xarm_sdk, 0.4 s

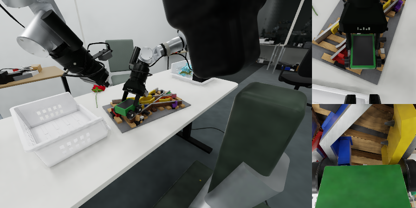R 271 143 101, -12 58 -81, -98 -22 -1, 72. L 243 273 242, 14 -60 -79, -97 -22 0, 16. Camera -295 509 447, 62 -62 -48, -70 -71 0
right.set_servo_cartesian([271.4, 143.5, 100.8, -179.4, 36.1, -77.0])
right.set_gripper_position(671)
left.set_servo_cartesian([242.7, 272.6, 242.2, -179.8, -38.1, -77.2])
left.set_gripper_position(153)

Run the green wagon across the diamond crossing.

right.set_servo_cartesian([272.5, 139.0, 98.8, -179.5, 35.6, -77.1])
right.set_gripper_position(636)
left.set_servo_cartesian([242.6, 272.7, 242.1, -179.7, -38.0, -77.2])
left.set_gripper_position(148)
